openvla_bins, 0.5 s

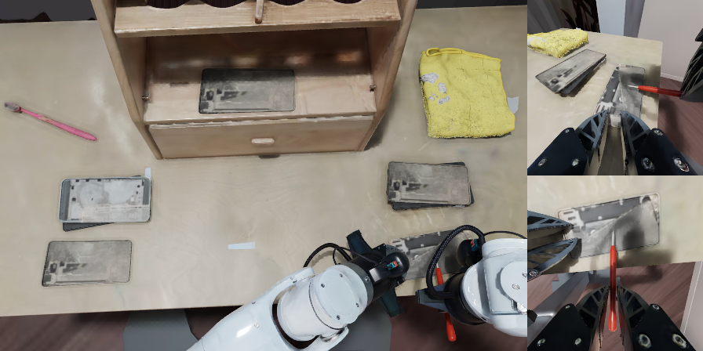R 309 220 766, 0 34 94, 100 3 -1, 11. L 242 152 817, 68 -12 72, 44 86 -26, 19. Camera 835, 2 -30 -96

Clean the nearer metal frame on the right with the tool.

120 130 128 124 122 130 0 128 128 128 128 128 128 58
